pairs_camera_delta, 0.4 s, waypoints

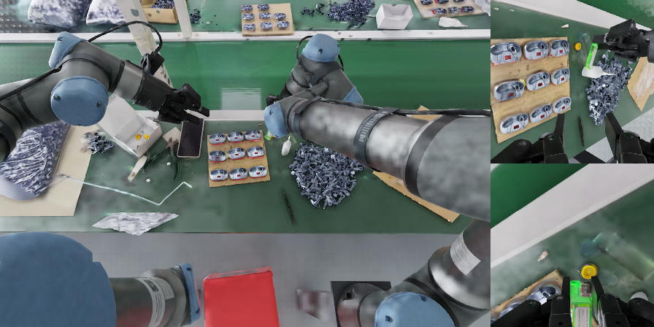R 109 -143 836, -22 39 89, 85 53 -2, 21. L -119 -127 660, 71 26 65, 70 -37 -61, 39. Camera 759, -1 -44 -90

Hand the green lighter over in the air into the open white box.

R: position x=-100 y=-4 z=-67 rotation rx=+6.1 ry=-24.7 rz=-8.5 grip=-21 | L: position x=+0 y=+0 z=+0 rotation rx=+0.0 ry=+0.0 rz=-0.1 grip=+1
